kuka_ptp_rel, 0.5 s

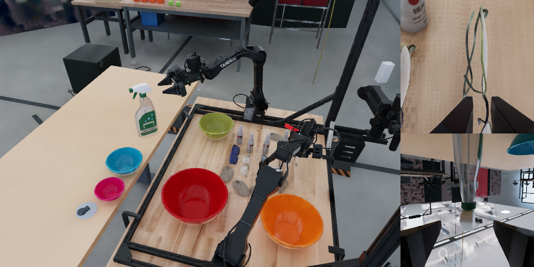R joints -65 97 66 20 -12 -2, 457 -199 287, 77 61 -18, -62 79 1, 73. L joints -21 145 125 -29 -10 -21, -208 -147 83, -8 -65 -75, -99 -1 11, 10. Camera -33 887 981, 21 -74 -64, -96 -27 0

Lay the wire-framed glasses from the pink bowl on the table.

R: GRIP(73.6)
L: PTP_REL {A1 -1.33, A2 0.71, A3 -1.29, A4 0.51, A5 -0.18, A6 -0.35}
L: GRIP(3.0)
